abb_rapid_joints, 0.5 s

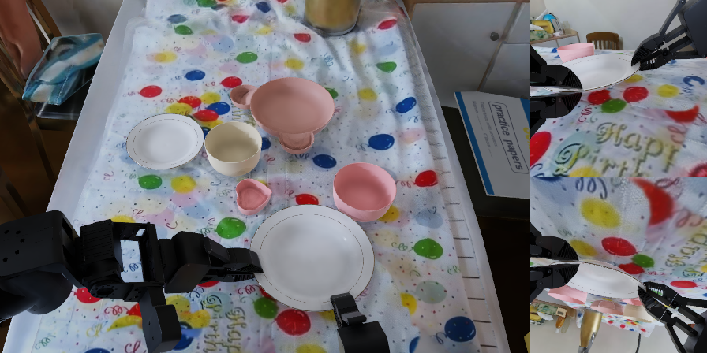R joints 56 -30 -17 -139 67 4 22, 321 -319 34, 85 9 -52, 50 20 85, 4. L joints -35 22 -62 -98 -54 -15 -34, 387 -188 31, 24 -83 -51, -12 49 -86, 4. Camera 16 -203 699, 64 0 -77, 0 -100 0
T_ROB_R: MoveAbsJ [56.4,-29.9,-17.4,-139.3,66.8,3.9,22.2], vmax, fine, tool0;
T_ROB_R: g_MoveTo 3.5;
T_ROB_L: MoveAbsJ [-35.4,21.7,-62.1,-97.5,-53.9,-14.6,-34.1], vmax, fine, tool0;
T_ROB_L: g_MoveTo 3.6;

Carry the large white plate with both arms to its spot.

T_ROB_R: MoveAbsJ [62.1,-29.2,-23.7,-146.7,63.8,3.6,25.1], vmax, fine, tool0;
T_ROB_R: g_MoveTo 0.0;
T_ROB_L: MoveAbsJ [-35.2,22.8,-60.2,-105.1,-51.7,-11.9,-40.2], vmax, fine, tool0;
T_ROB_L: g_MoveTo 0.0;
